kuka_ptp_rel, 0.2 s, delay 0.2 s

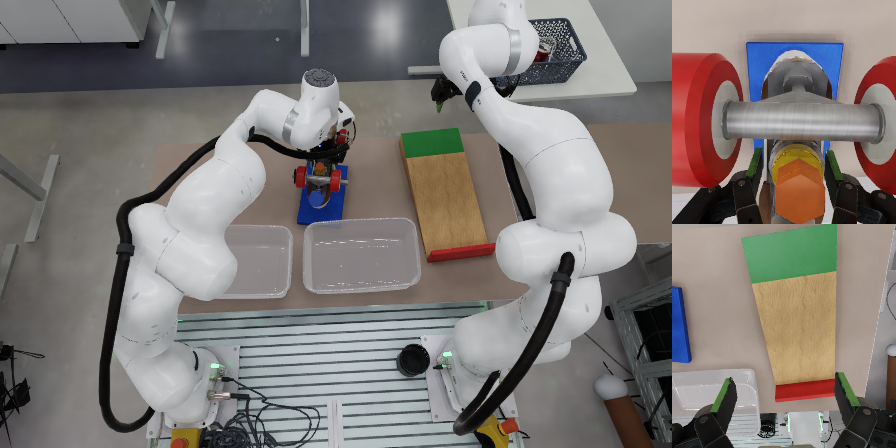R joints -1 3 7 -87 0 91 9, 571 -349 344, 0 0 -100, 0 -100 0, 88. L joints -52 22 17 -88 -6 110 -20, 536 6 159, 0 0 -100, -17 -98 0, 58. Camera -146 5 1179, 43 -3 -90, -5 -100 1

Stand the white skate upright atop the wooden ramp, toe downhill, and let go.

L: PTP_REL {A1 0.00, A2 0.00, A3 -0.02, A4 0.01, A5 -0.05, A6 0.03, A7 0.00}
L: GRIP(5.5)
